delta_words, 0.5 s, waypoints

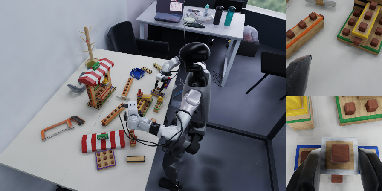R 102 919 1003, -38 71 -59, -84 0 54, 31. L -58 856 750, -8 51 86, 100 1 9, 71. Camera 972, 0 70 72, 100 0 0

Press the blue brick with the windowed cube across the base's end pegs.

R left 34 up 48 near 9 tipaway 2 ccw 8 tipleft 2 close 12 L right 0 close 1
